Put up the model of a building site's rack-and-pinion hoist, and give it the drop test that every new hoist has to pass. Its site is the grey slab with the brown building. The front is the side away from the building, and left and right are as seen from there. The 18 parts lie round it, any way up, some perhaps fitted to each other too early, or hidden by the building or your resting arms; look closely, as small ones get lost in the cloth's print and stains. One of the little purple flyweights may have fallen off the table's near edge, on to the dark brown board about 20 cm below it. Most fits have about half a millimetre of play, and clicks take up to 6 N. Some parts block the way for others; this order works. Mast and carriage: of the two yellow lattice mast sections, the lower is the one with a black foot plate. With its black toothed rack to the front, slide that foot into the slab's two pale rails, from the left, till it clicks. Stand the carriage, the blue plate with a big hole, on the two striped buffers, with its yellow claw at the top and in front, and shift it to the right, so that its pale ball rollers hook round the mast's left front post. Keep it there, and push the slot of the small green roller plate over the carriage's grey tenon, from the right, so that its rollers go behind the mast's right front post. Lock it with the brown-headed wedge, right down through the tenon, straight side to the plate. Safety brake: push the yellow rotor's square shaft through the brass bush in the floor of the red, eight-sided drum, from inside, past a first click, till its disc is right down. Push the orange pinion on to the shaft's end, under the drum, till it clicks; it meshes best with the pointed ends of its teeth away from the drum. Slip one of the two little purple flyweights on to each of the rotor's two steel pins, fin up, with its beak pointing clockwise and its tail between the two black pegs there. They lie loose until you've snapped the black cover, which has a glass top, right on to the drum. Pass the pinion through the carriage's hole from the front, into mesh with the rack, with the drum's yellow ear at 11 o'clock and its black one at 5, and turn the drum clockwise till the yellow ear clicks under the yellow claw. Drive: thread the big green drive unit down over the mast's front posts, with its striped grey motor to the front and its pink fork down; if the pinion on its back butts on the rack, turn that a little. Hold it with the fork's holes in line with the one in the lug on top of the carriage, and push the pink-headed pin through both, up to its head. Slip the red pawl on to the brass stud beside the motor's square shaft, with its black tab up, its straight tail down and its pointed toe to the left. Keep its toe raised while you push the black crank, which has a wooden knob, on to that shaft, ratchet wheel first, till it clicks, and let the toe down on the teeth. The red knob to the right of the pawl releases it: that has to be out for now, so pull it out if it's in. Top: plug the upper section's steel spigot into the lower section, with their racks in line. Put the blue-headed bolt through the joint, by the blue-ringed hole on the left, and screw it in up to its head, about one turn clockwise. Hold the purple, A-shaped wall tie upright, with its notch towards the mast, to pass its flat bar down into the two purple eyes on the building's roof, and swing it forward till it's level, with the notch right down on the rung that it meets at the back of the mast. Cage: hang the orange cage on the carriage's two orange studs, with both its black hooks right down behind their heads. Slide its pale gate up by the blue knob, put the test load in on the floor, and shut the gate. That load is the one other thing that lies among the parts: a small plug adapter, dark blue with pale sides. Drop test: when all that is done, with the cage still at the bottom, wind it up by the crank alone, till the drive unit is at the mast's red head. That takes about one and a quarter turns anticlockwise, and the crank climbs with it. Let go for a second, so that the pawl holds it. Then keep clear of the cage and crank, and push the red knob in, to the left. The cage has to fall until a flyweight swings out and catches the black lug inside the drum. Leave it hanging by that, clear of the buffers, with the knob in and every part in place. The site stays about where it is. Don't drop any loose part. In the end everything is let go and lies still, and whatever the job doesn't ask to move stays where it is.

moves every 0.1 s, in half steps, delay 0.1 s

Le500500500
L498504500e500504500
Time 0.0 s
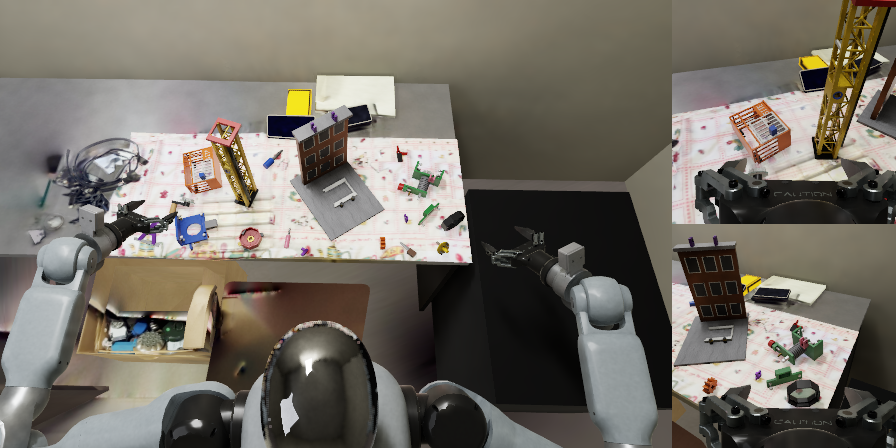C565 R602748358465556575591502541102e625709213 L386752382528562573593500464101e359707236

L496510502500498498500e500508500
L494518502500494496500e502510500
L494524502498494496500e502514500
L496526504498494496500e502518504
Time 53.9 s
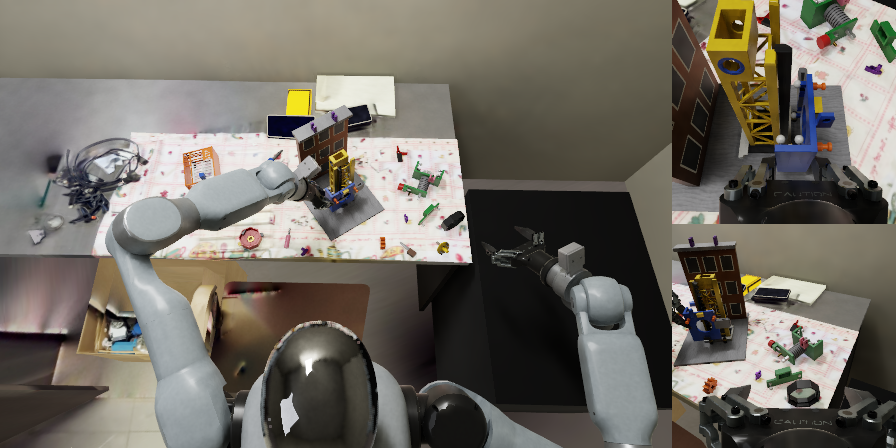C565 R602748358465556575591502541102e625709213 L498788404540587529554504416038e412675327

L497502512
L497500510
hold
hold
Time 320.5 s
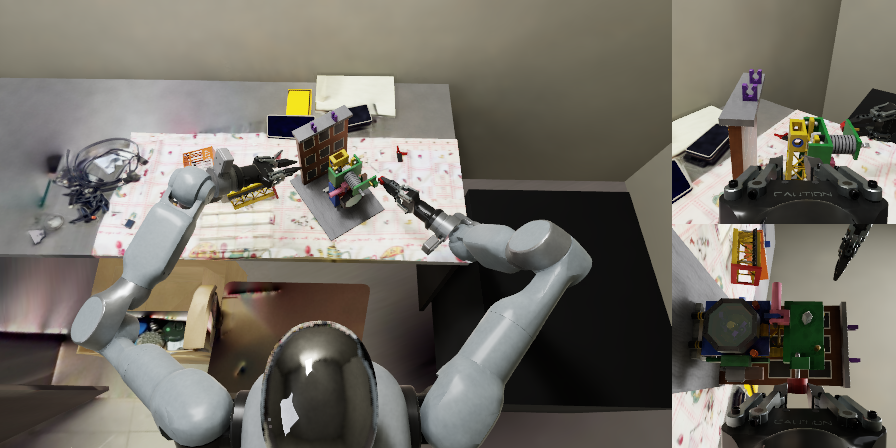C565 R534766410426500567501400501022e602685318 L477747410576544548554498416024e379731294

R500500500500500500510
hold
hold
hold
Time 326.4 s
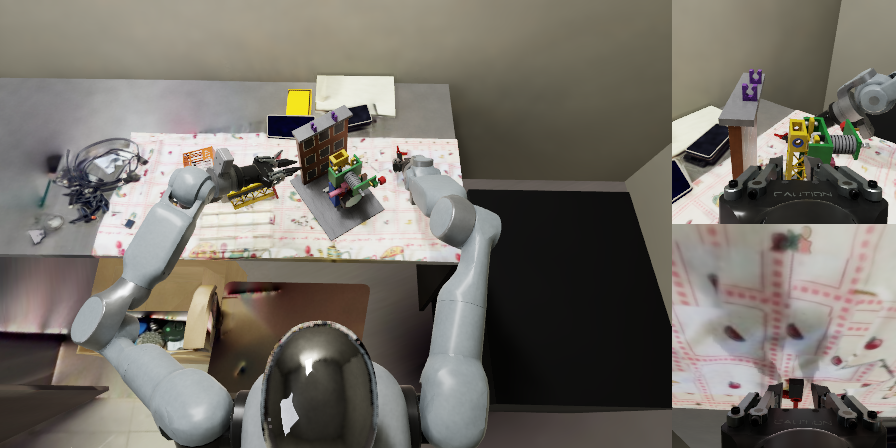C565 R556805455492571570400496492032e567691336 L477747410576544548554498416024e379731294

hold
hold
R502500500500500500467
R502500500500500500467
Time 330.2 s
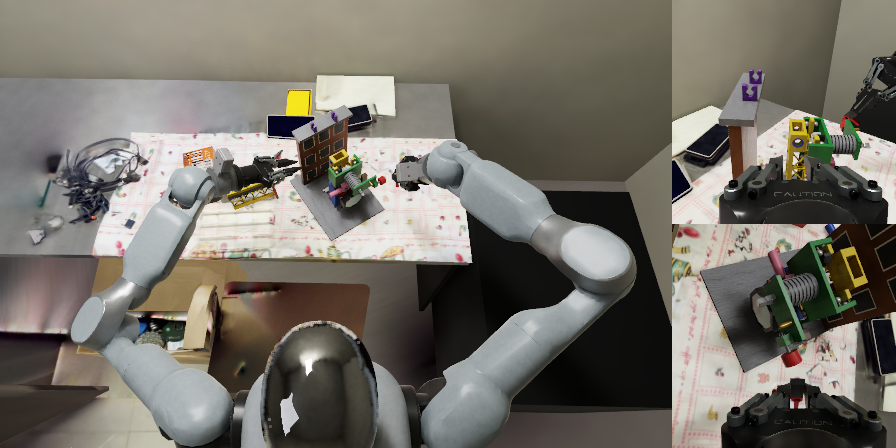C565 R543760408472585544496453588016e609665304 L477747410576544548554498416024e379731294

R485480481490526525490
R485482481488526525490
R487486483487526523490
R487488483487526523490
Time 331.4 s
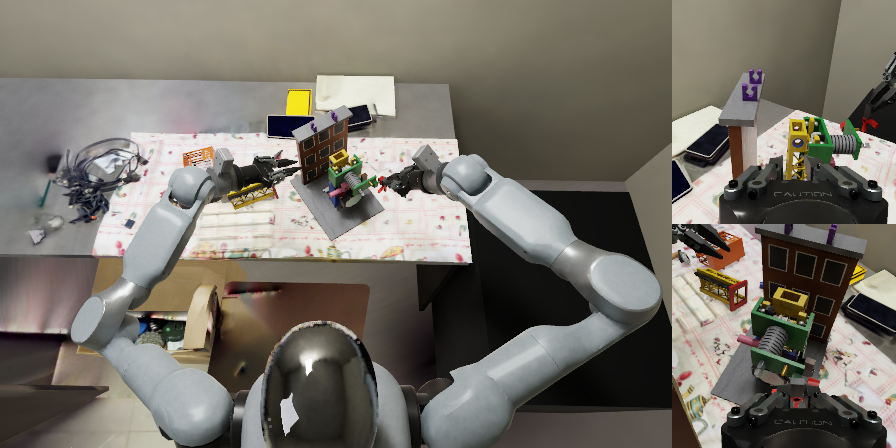C565 R534753399453576546566495575016e620673295 L477747410576544548554498416024e379731294

R486502495486526525490e500488494
R490504497487526523490
R490506497487526523490
R488510499487526523490
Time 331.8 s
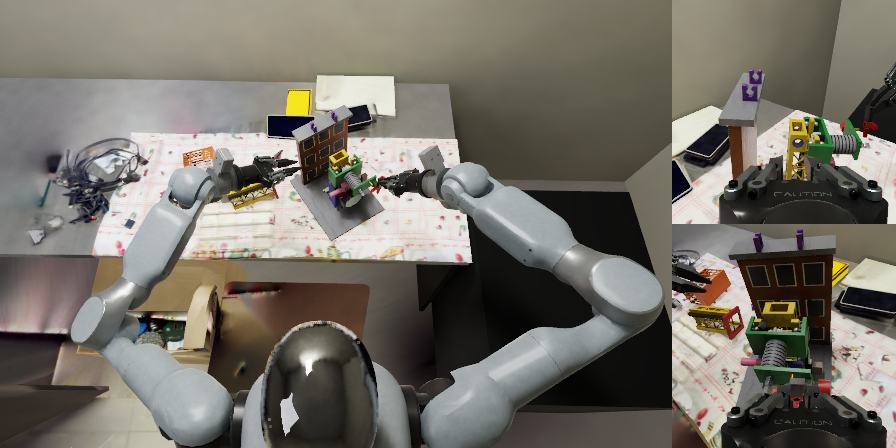C565 R531753399449571548578516560016e620673294 L477747410576544548554498416024e379731294

R490506499493516513490e498496500
R496504496e496490500
hold
hold
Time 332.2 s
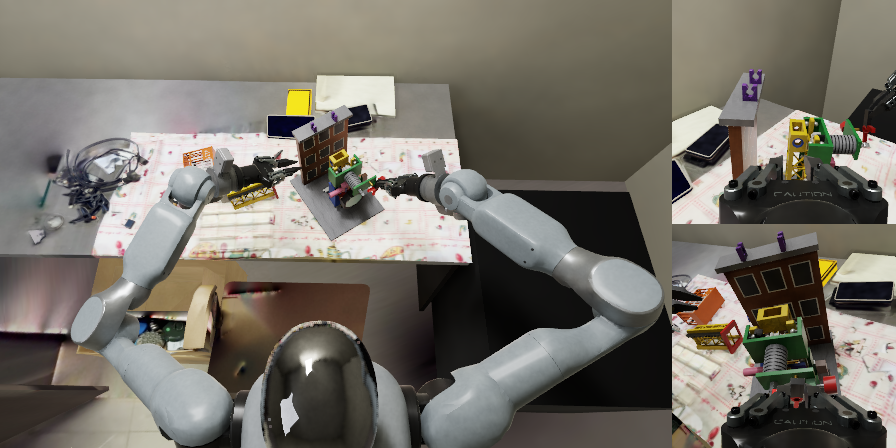C565 R530754399448569550582525551016e621674293 L477747410576544548554498416024e379731294

hold
R496502502
R492502505502500500490
R492502507
R494504506
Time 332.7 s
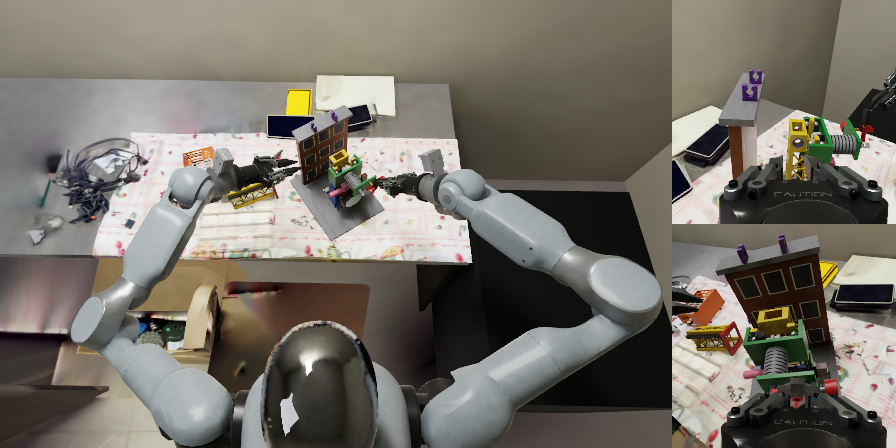C565 R529754399448569551582524552016e620673294 L477747410576544548554498416024e379731294

R496502504e489482509
Re490478505
hold
hold
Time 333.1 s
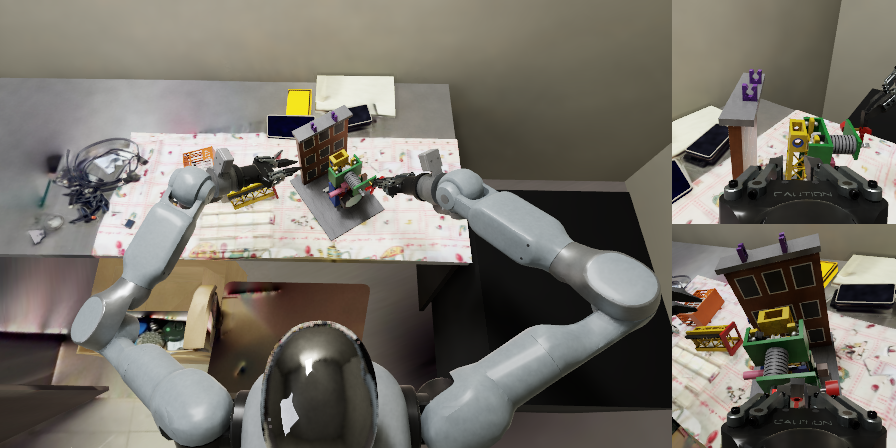C565 R528754400448569551582524552016e619671295 L477747410576544548554498416024e379731294

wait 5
R500498500
R496498506
R495500510
R493500511
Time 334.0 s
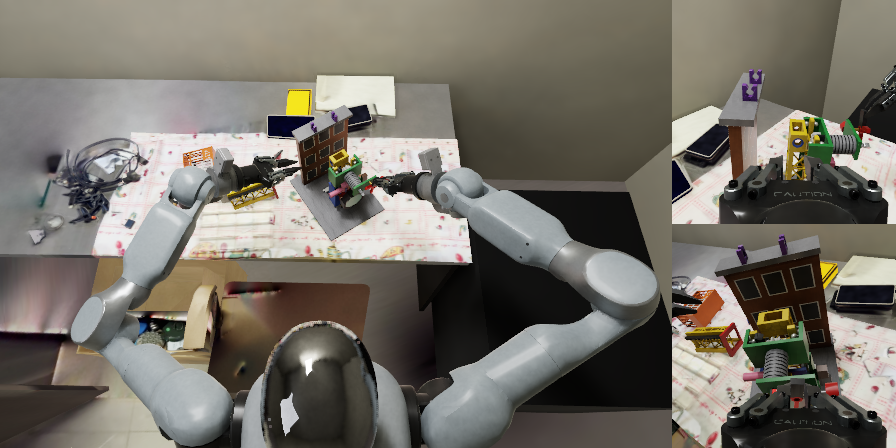C565 R528754401448569551582524552016e618670296 L477747410576544548554498416024e379731294

R493500511e485482513
R491500513e483480515
R495500512
R499500508
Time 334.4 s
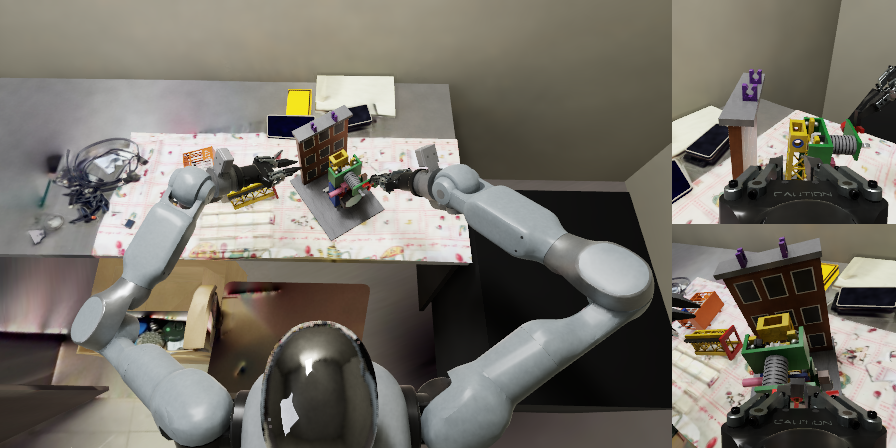C565 R526754403448569551582524552016e616668298 L477747410576544548554498416024e379731294

hold
hold
hold
L472514500496494502540
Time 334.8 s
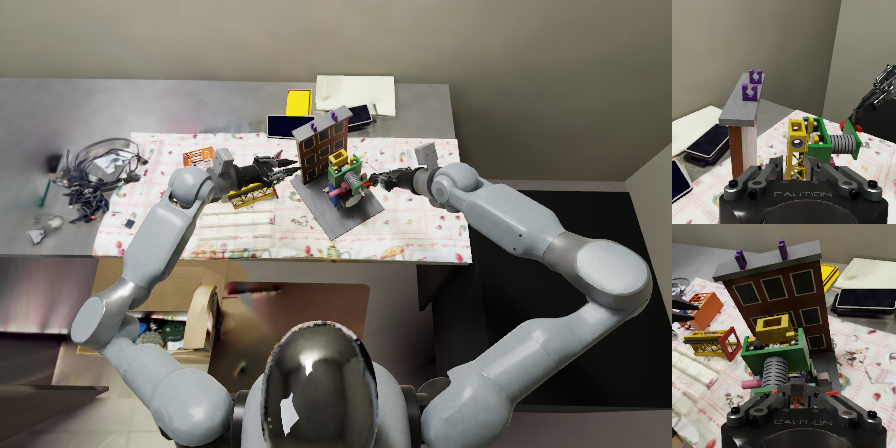C565 R526754403448569551582524552016e615668299 L477747410576544548554498416024e378730294

L444526498492488507540
L432532498493486509540
L436528496492488507526e470468472
L436532496490486507514e468462474
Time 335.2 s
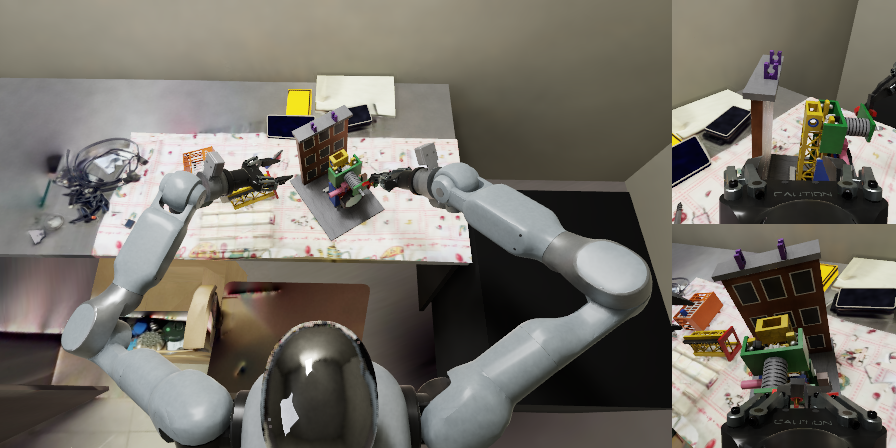C565 R526754404448569551582524552016e615668299 L466752409571549551560496420070e375729290

L432534498493486509505
L437532494492488507500
L435534494490486507500
L436532496490486507500e481468479
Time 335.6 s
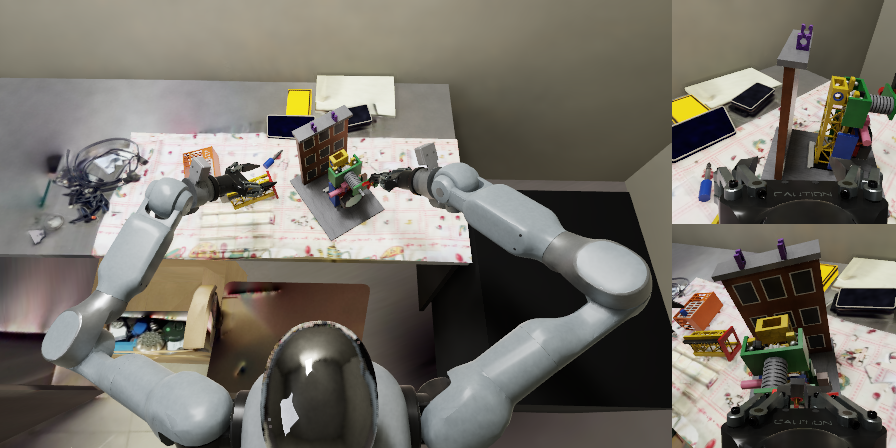C565 R526754404448569551582524552016e615668299 L453758409563555555568495427079e370723284

L436530496492488507500e481462483
L430534497491486509500
L432536498491486509500
L436530498492486507500
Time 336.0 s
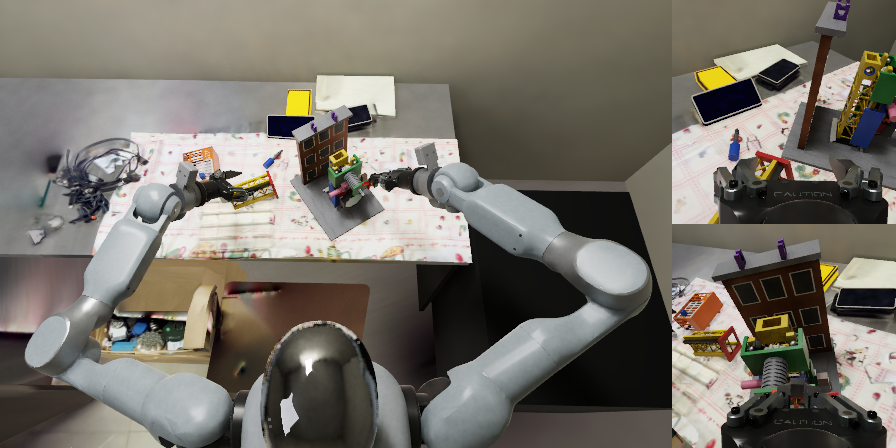C565 R526754404448569551582524552015e615668299 L439765408554562557575495434079e366718280

L432534497490486507500
L432534497490486507500e489472489
L430534499491486509500e489468491
L428534497491486509500
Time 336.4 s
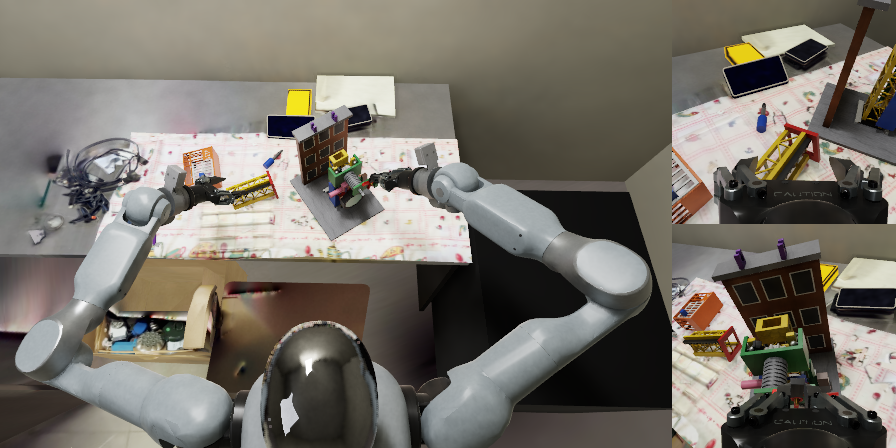C565 R526754404448569551582524552015e615668299 L426771408546568557581495442079e365715278

L432534497492486507500
L432532497492486507500
L431536495491486509500
L432534497491486509500e496478500
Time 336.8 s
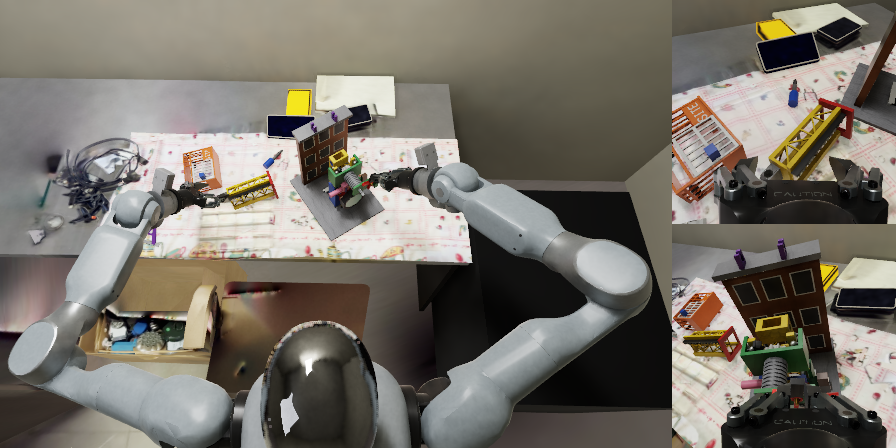C565 R526754404448569551582524552015e615668299 L413777407536573557587496450079e364713276

L430534497490486507500e496476502
L426534497490486507500
L428534497491486509500
L430532497493486509500
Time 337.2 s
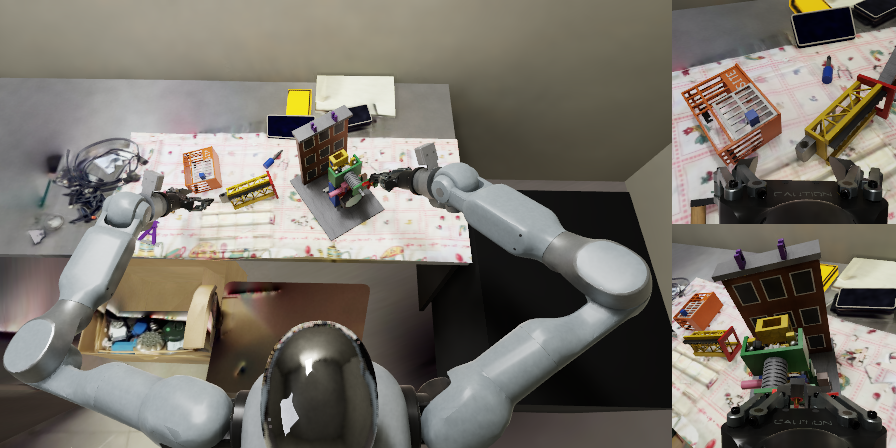C565 R526754404448569551582524552015e615668299 L399784407527579555591498459079e363710276

L432530498492486507500
L438532496492486507500e501484510
L458522497494490504500e501478510
L466516496494494504500
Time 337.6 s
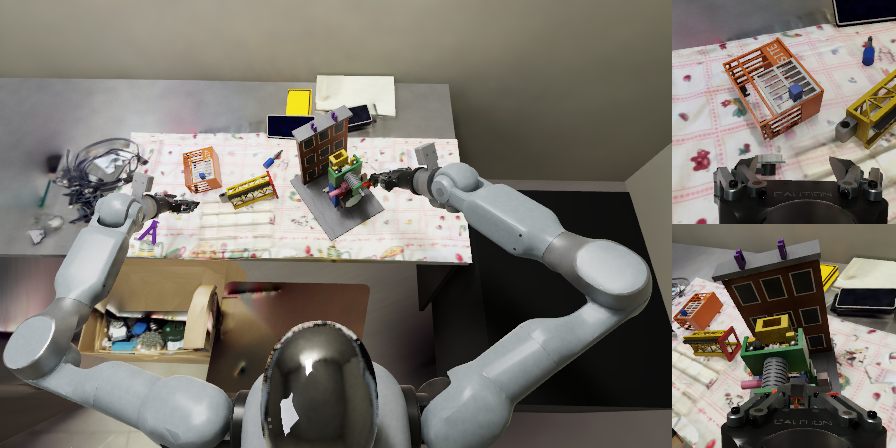C565 R526754404448569551582524552015e615668299 L387790406518583553595500468079e363709277

L464516498496494504500
L468516500496494504500
L474514498496494504500
L478512497496496502500e501484510
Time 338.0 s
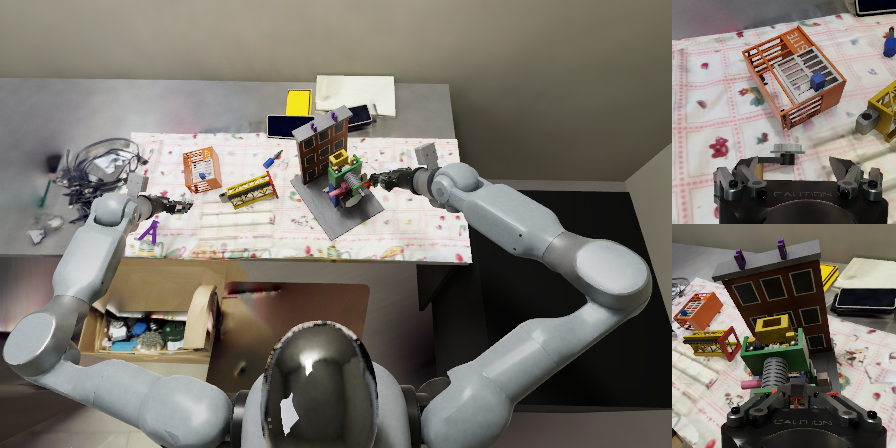C565 R526754404448569551582524552015e615668299 L380792406514584552596502472079e363707278

L482510497e501480510
L482508499498496502500
L486510499
L488508501498498502500
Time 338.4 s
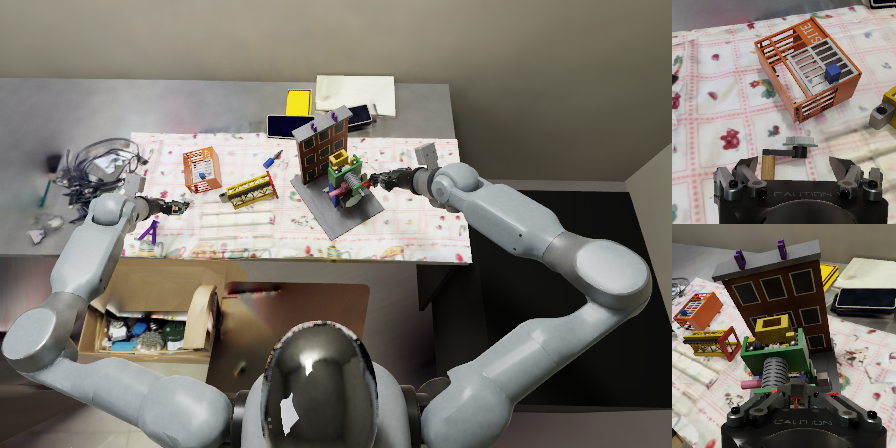C565 R526754404448569551582524552015e615668299 L377794406511585551597502474079e364705279

L486508499
L492506499e500486506
L496504498e500486506
hold
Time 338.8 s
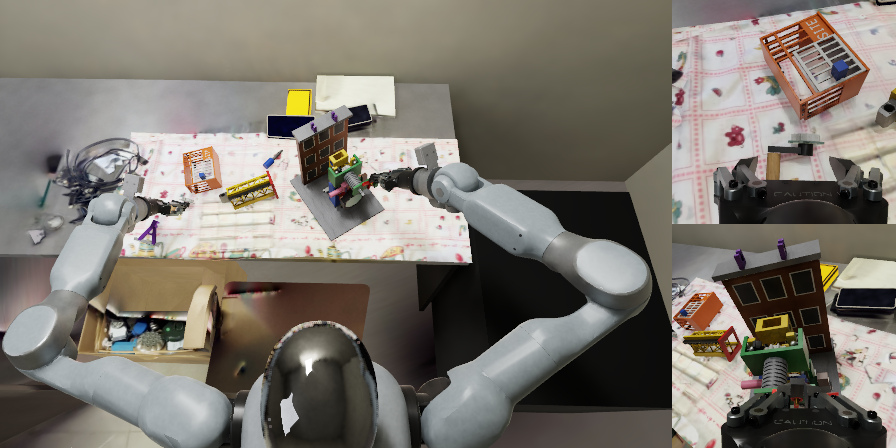C565 R526754404448569551582524552015e615668299 L375795406511586550597503475079e364704280

hold
hold
hold
L501514512502502500500
L501526518504506500500
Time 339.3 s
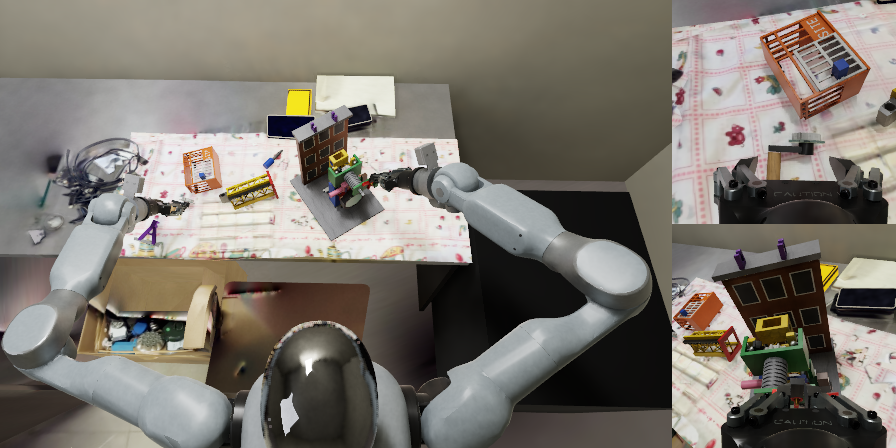C565 R526754404448569551582524552015e615668299 L375796406511586551597503475079e364704281

L501532514504506500500
L495524508504504500500
L498518506
L500516506e507490520
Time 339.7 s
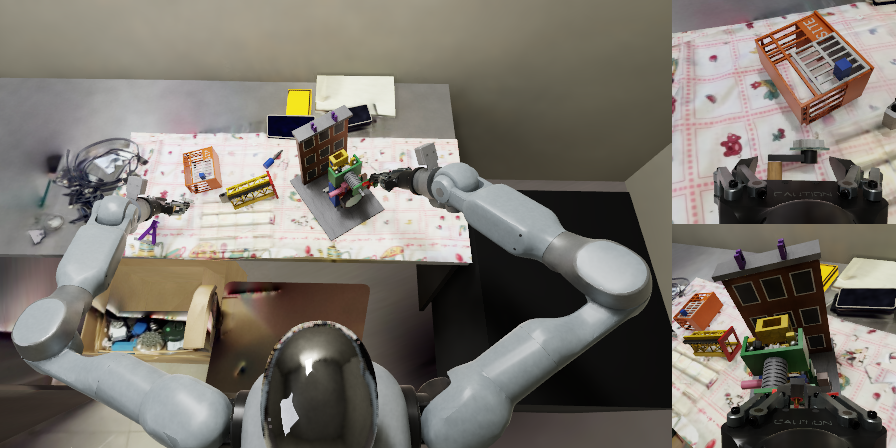C565 R526754404448569551582524552015e615668299 L375800410513584553596503471079e366705284

L503516508e509488521
L498514506
L498514506
L500514506
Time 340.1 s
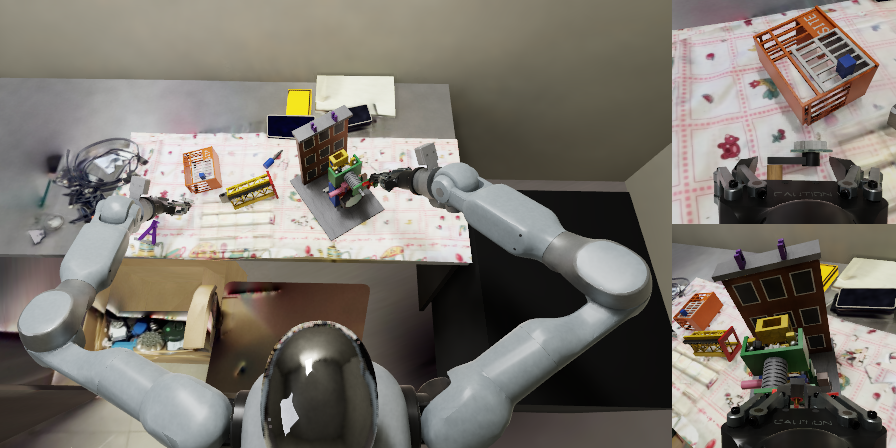C565 R526754404448569551582524552015e615668299 L376803411513584553596504471079e367704287

L502512502
L500508500
Le502494506
hold
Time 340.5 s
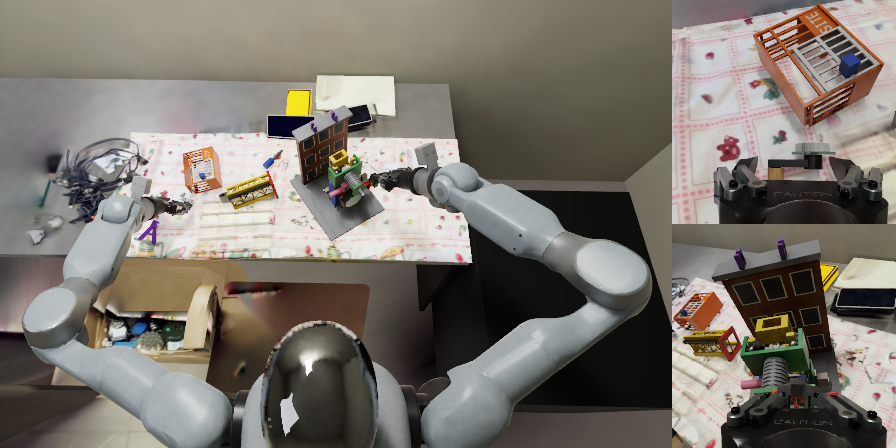C565 R526754404448569551582524552015e615668299 L376805412513584553596504471079e368705288

hold
hold
L500500500500500500460
L500500500500500500460
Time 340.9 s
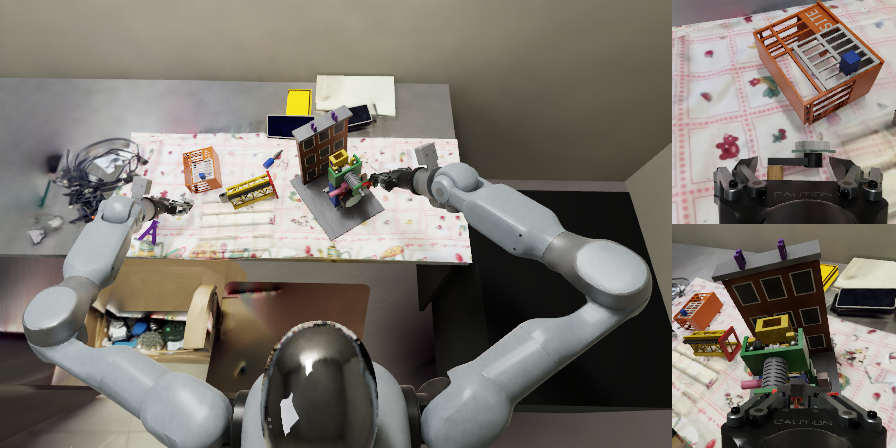C565 R526754404448569551582524552015e615668299 L376805412513584553596504471074e368704289

L500500500500500500460
L500500498498500500460
L500500500500500500460
L500500500500500500460
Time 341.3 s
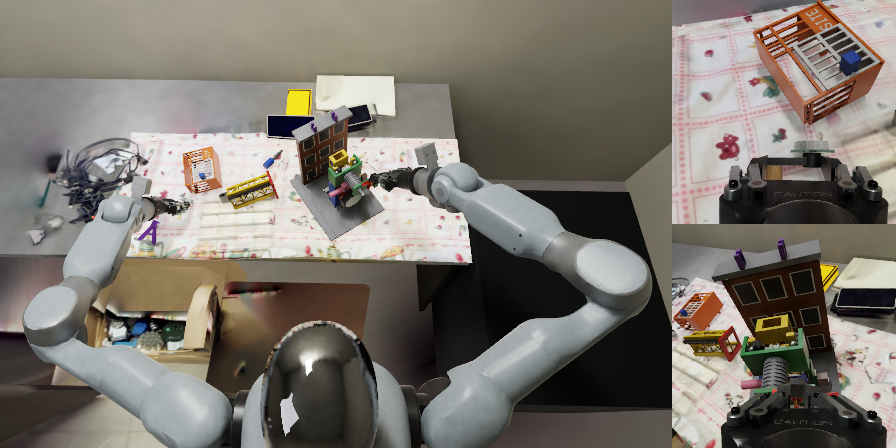C565 R526754404448569551582524552015e615668299 L376805412513584553596503471057e368704289

L500500498
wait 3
L506476500
L510452499502500500490
L538426497512500497490
L568420492518498497490
